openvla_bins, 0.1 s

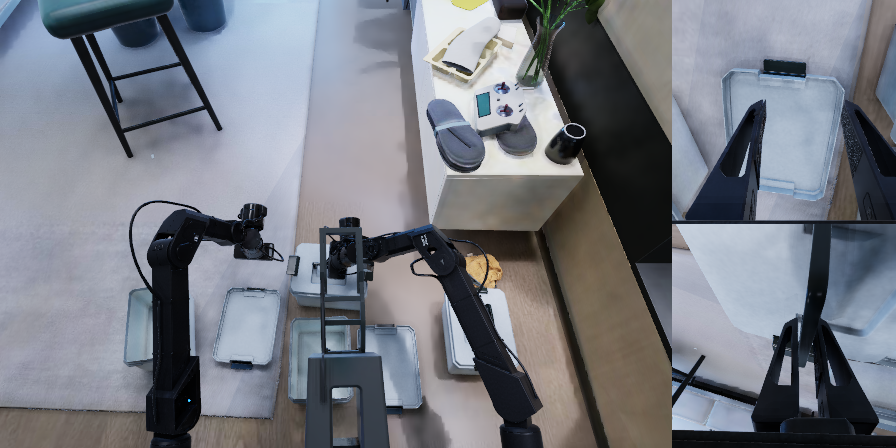R -16 124 1231, -34 26 90, -8 95 -30, 9. L -236 96 1214, -9 31 95, 100 7 7, 42. Camera 1291, -2 -53 -85

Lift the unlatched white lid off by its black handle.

128 125 124 128 128 128 0 128 128 128 128 128 128 116
